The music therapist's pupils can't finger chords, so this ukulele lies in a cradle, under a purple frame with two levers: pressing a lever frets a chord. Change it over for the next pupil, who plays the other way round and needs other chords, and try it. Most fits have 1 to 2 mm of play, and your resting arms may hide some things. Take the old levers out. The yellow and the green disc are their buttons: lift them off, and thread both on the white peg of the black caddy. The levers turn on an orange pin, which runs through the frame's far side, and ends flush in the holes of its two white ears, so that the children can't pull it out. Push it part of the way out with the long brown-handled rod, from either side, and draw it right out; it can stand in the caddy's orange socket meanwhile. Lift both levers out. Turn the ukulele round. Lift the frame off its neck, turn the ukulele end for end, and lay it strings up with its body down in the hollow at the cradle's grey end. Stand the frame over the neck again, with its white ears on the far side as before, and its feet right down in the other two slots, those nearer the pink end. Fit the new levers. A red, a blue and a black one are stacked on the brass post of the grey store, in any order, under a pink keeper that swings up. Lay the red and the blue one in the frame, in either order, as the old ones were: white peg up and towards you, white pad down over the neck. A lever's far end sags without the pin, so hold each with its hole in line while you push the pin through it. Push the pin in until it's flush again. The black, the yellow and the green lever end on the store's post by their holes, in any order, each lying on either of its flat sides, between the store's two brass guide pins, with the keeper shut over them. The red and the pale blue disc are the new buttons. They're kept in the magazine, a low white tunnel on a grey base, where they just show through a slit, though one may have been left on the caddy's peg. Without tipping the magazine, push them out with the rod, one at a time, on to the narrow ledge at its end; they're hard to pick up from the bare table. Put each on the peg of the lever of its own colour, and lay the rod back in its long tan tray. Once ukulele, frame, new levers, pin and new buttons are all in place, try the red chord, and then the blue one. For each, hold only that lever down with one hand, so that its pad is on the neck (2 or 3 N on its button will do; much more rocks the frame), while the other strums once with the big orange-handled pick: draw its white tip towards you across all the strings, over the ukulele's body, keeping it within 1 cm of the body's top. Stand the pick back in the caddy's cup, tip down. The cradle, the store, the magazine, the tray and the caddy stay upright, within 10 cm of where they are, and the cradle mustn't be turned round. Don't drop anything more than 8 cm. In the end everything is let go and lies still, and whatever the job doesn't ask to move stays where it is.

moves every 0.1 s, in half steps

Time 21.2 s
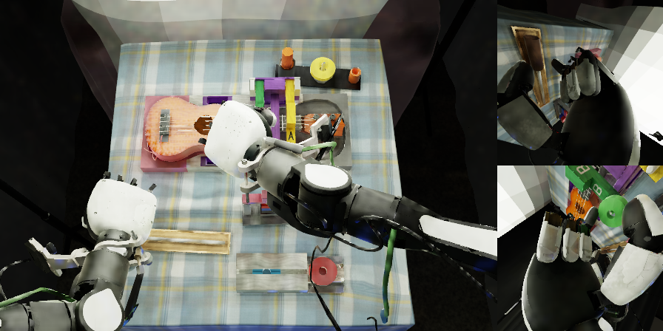C570 R501693326500600499574499433040 L446707297500600500511500599033

R511442519501510502490
R539466558502528499490
R561486592502544499490
R578496617503554498490
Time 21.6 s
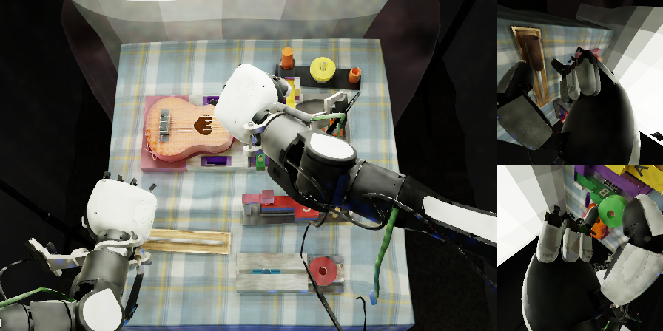C570 R508686337499600500559500419040 L446707297500600500511500599033

R577498619503556498490
R573496620502556496490
R566496617502554499490
R565500615502554499490
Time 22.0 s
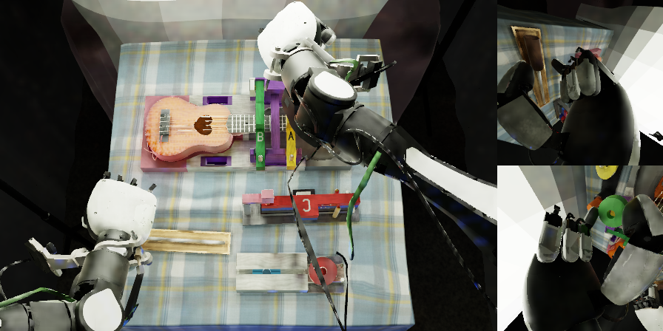C570 R523686359501600500526500403040 L446707297500600500511500599033

R568506616502554499490
R541536578502536499490
R516566539502518499490
R500558512
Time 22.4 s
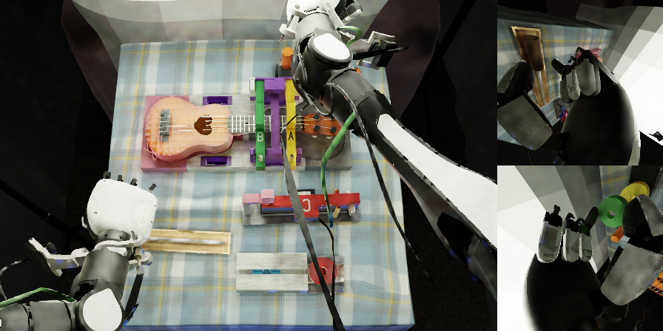C570 R531693371501600501504501400040 L446707297500600500511500599033

R493534500
R493510504
R497504506
R502508503
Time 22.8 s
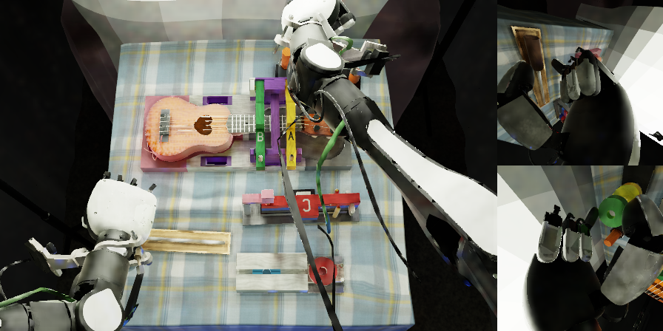C570 R530697372501600501505501400040 L446707297500600500511500599033

R499508503
R500506500
hold
hold
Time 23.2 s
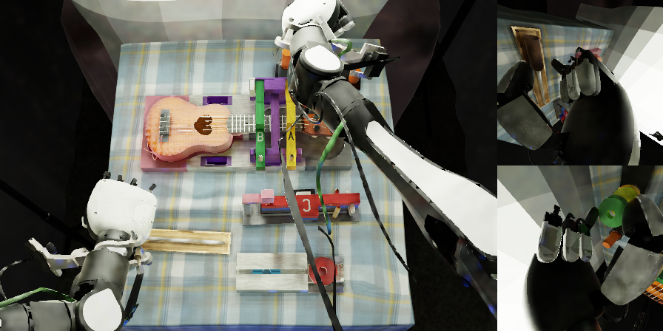C570 R530698372501600501505501400040 L446707297500600500511500599033

R499496503
R499496503
hold
R499500503502500503490
hold
R501506502
R503510501
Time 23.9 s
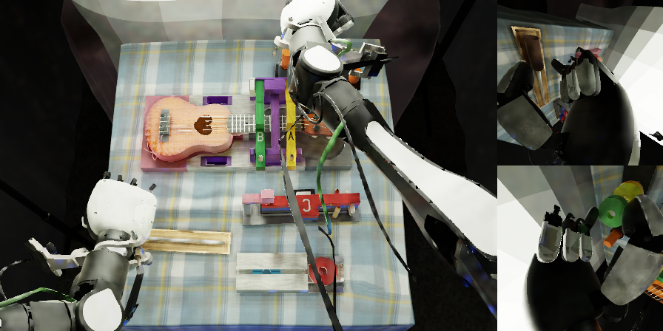C570 R529698372500600502505502400040 L446707297500600500511500599033

R500514500
R503514501
R498514501
R498514501
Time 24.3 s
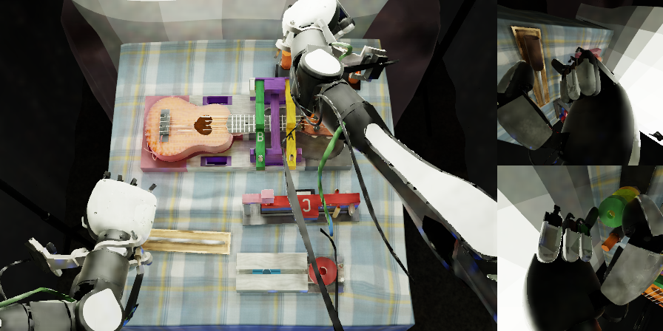C570 R530701372500600502505502400040 L446707297500600500511500599033

R498514501
R498514501
R497510499
R497504499
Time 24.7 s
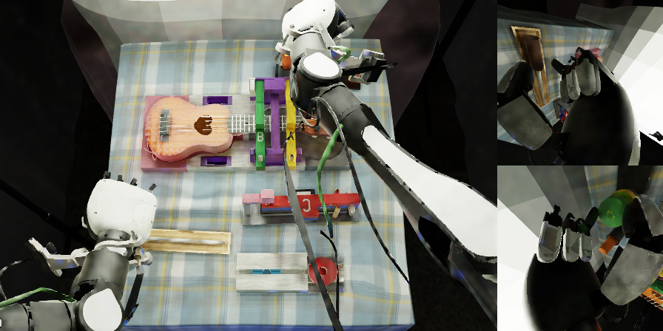C570 R530703372500600502505502400040 L446707297500600500511500599033

hold
hold
R500506500 L501514502499496498500
R500510500 L505526504501490497500
R500512500 L505532504502492499500
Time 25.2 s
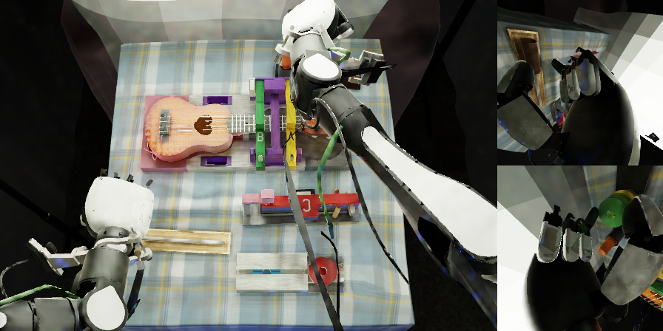C570 R530704372500600502505502400040 L445709299501600502506498600033

R498510501 L508536498
R498504501501498502518 L504528495
R500502500499498503518 L501516497
R500500500499500503515 L499506498498500501469
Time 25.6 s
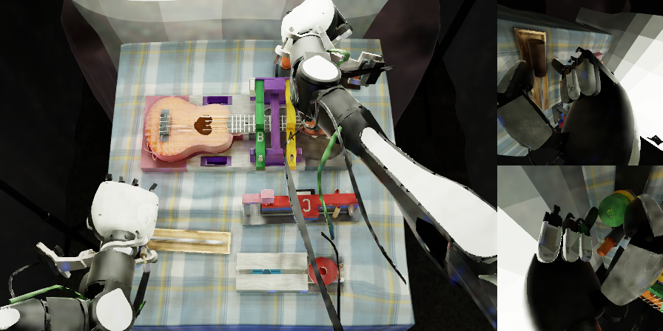C570 R529705372499600502505502400044 L446713298501600502506498600027

R497498499501500502510 L499506498498500501469
R500492500500500500508 L501504497498500501481
R499488498500500500506 L502504499500500500486
R503468498500500500505 L501504497500500500486
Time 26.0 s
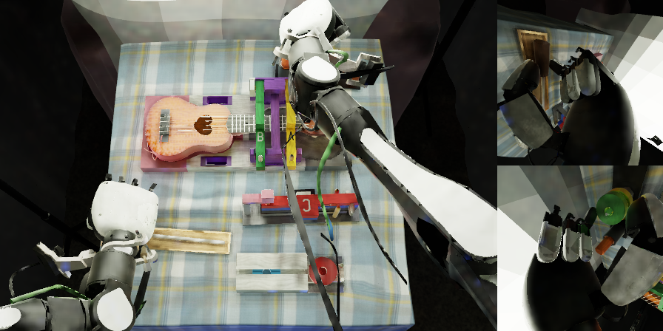C570 R529704371500600501506501400048 L446713299501600502506498600017

R505448497500498500505 L501504497498502501486
R514440473499488503517
R525442448499478503517
R533450437498474501517
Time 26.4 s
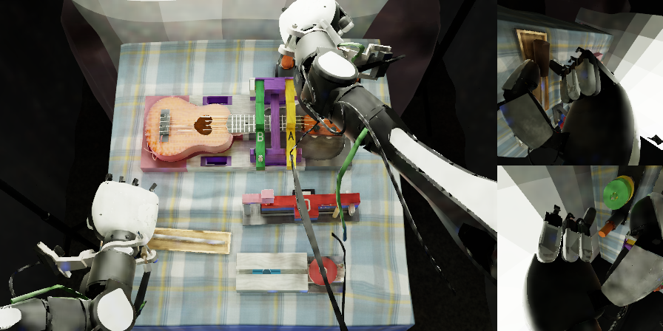C570 R529693366499600501518501402058 L446713299500600502506498600017

R538456438498476501513
R527474463499486503509
R516488484499496503507
R510496497500500500506
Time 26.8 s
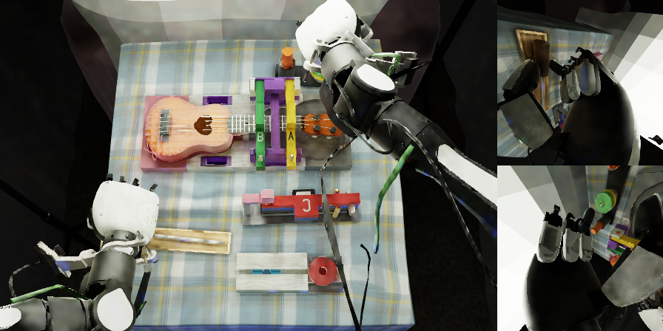C570 R535689360500600500525500403064 L446713299500600502506498600017

R502498499501500502505
R497498499501500502505
hold
hold
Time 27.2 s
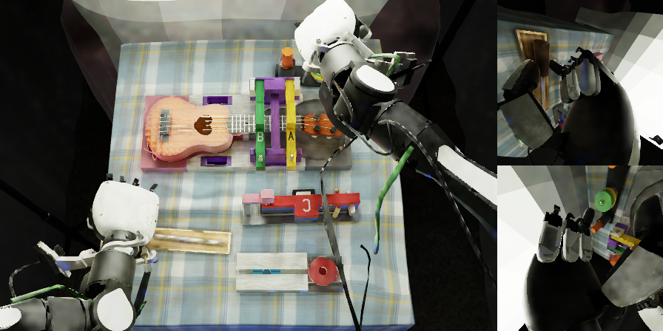C570 R534689359499600500526500403065 L446713299500600502507498600017

hold
L499476498
L499450498
L501418518
L501394546510498497490
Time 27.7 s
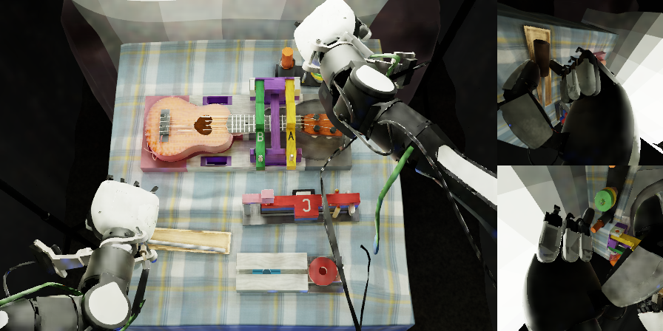C570 R534689359499600500526500403065 L447707297500600494508506600017

L500418599514494496490
L498452635513490495490
L501478655510490497490
L506484656510492497490
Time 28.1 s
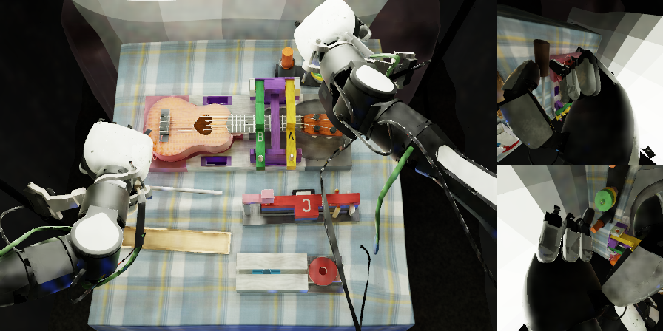C570 R534689359499600500526500403065 L446700315501600497503503600017

L509486657507492496490
L508488655508492498490
L508486655508492498490
L507488651506492499490
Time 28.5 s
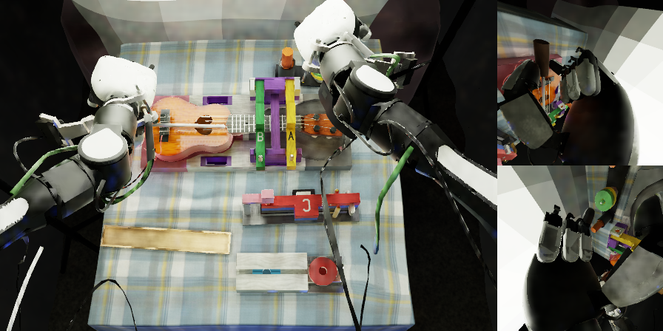C570 R534689359499600500526501403065 L447700345504600498500502600017

L515494612506492499490
L523500575505494501490
L522502533
L522496515
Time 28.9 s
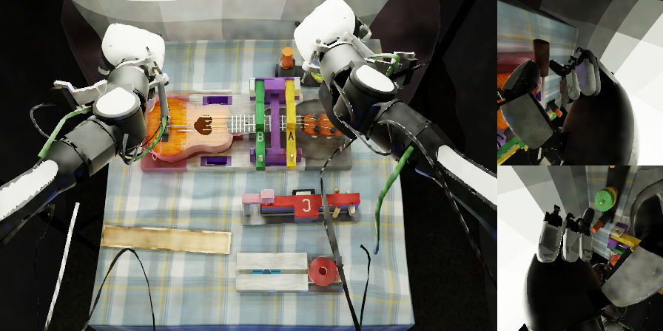C570 R534689359499600500526501403065 L450701357505600499497501600017

L513490506
L507490505
L503490505
L501488506
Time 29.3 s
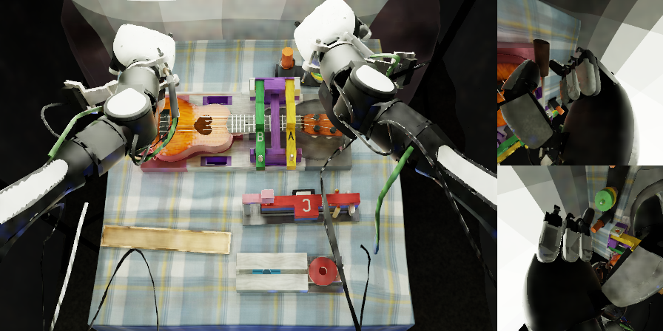C570 R534689359499600500526501403065 L454702357505600498498502600017

L500488507
L497488506
L491490505
L490488506
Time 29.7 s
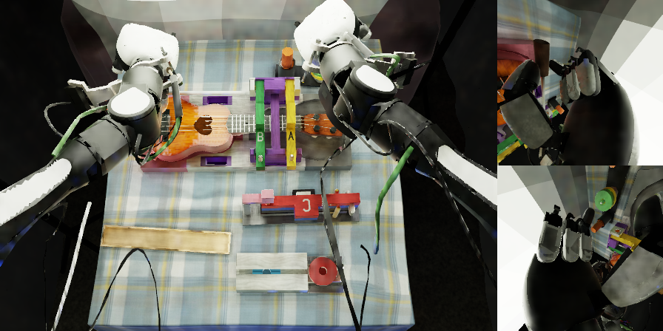C570 R534689359499600500526501403065 L455701357506600499498502600017

L490488506
L490490506
L493492504
L496496500
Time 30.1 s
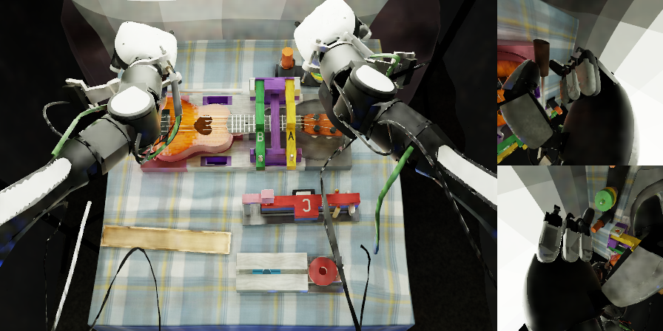C570 R534689359499600500526501403065 L454701358504600500497501600017

hold
hold
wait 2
L502496499
L506494499
